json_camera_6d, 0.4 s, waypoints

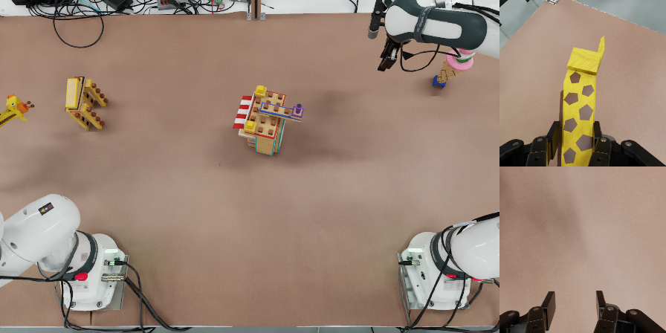R 428 -335 1012, 1 35 94, 29 -90 33, 50. L -826 -88 931, -22 75 62, -61 -61 51, 40. Camera 1038, -1 -35 -94
{"right": {"position": [0.428, -0.335, 1.012], "rotation": [-0.956, -0.272, 0.109, 0.293, -0.896, 0.335], "gripper": 0.050}, "left": {"position": [-0.826, -0.088, 0.931], "rotation": [-0.762, 0.264, -0.591, -0.607, -0.609, 0.511], "gripper": 0.040}}

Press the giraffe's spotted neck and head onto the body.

{"right": {"position": [0.428, -0.335, 1.012], "rotation": [-0.956, -0.271, 0.109, 0.292, -0.896, 0.335], "gripper": 0.049}, "left": {"position": [-0.759, -0.206, 0.832], "rotation": [-0.790, 0.367, -0.490, -0.612, -0.495, 0.616], "gripper": 0.000}}
